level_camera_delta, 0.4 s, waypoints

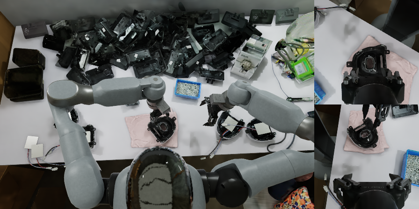R 217 1134 345, -37 93 -3, -8 0 100, 102. L 19 1169 326, 15 97 -21, -81 0 -58, 65. Camera 1283, -1 94 34, 100 1 0

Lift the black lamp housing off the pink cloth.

R500500500 L510558489499496500501
